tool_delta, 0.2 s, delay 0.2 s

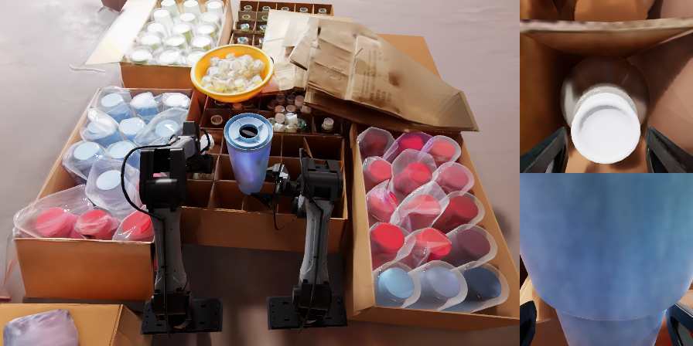R 3 832 523, -97 2 24, 24 2 97, 98. L -215 883 615, 4 96 28, 100 -1 -8, 59. Camera 1127, 1 83 56, 100 -1 0

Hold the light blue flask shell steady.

R499507519497500500500 L500498528500503500499
